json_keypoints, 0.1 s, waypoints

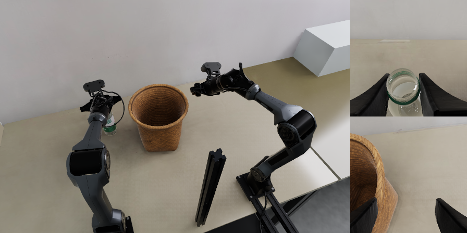R 364 -180 286, 64 16 -75, 1 -98 -21, 64. L 481 243 248, 79 7 -61, 9 -100 0, 31. Camera -294 176 948, 63 -23 -75, -33 -94 1
{"right": {"points": [286.7, -199.7, 375.3, 363.6, -138.9, 294.3, 364.3, -221.1, 276.8]}, "left": {"points": [386.1, 234.6, 321.4, 483.1, 217.1, 248.4, 478.8, 268.2, 248.4]}}

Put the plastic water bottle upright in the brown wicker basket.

{"right": {"points": [286.5, -198.7, 375.6, 364.3, -138.2, 295.1, 364.7, -220.9, 277.7]}, "left": {"points": [385.7, 234.9, 323.7, 482.6, 221.4, 251.1, 479.1, 263.3, 250.7]}}
